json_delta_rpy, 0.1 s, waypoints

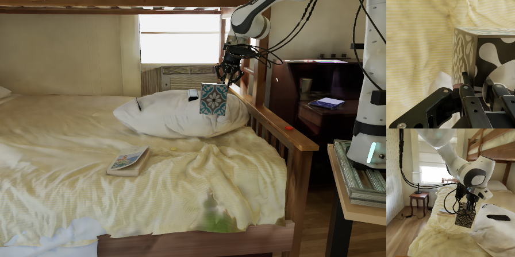R 560 -163 334, 17 19 -97, 94 27 22, 17. Camera 313 1199 590, 26 -91 -31, -96 -28 1

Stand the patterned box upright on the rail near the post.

{"arm": {"position": {"x": -80.5, "y": -48.6, "z": 10.4}, "rotation": {"roll": -0.1, "pitch": -0.2, "yaw": -0.1}, "grip": 0.19}}
